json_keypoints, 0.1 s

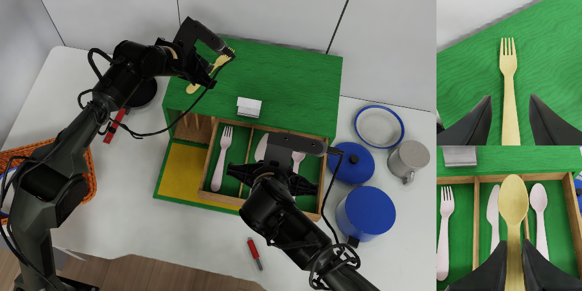R 312 -100 277, 61 -7 -79, -8 -100 3, 14. L 537 94 272, 59 -37 -72, -54 -84 -1, 34. Camera 12 -48 990, 42 8 -91, 20 -98 0
{"right": {"points": [239.7, -91.7, 372.0, 313.7, -83.5, 276.4, 311.1, -116.9, 277.4]}, "left": {"points": [466.6, 138.3, 358.9, 522.7, 71.3, 272.3, 551.6, 116.8, 272.7]}}

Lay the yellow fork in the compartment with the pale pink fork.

{"right": {"points": [240.3, -94.2, 370.7, 313.8, -92.6, 275.3, 312.3, -112.5, 275.9]}, "left": {"points": [467.5, 137.5, 357.4, 523.7, 70.6, 270.9, 552.6, 115.8, 271.4]}}
